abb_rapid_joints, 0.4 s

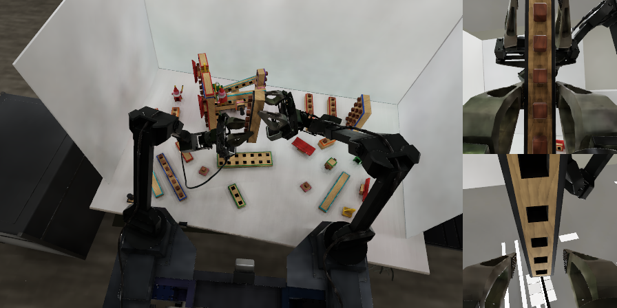R joints 14 12 33 118 108 44, 299 -20 416, -12 84 53, -99 -13 -1, 54. L joints -18 29 38 -119 110 -21, 302 6 296, 2 -88 48, -100 -5 -5, 31. Camera -197 31 996, 50 3 -87, 7 -100 1
T_ROB_R: MoveAbsJ [14.1,11.9,32.9,118.0,107.6,44.5], vmax, fine, tool0;
T_ROB_R: g_MoveTo 53.7;
T_ROB_L: MoveAbsJ [-17.8,28.7,38.2,-118.7,110.2,-21.0], vmax, fine, tool0;
T_ROB_L: g_MoveTo 31.4;

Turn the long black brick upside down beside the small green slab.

T_ROB_R: MoveAbsJ [15.4,9.9,32.3,119.2,106.9,45.2], vmax, fine, tool0;
T_ROB_R: g_MoveTo 54.6;
T_ROB_L: MoveAbsJ [-17.8,28.7,38.3,-118.7,110.3,-21.0], vmax, fine, tool0;
T_ROB_L: g_MoveTo 0.0;
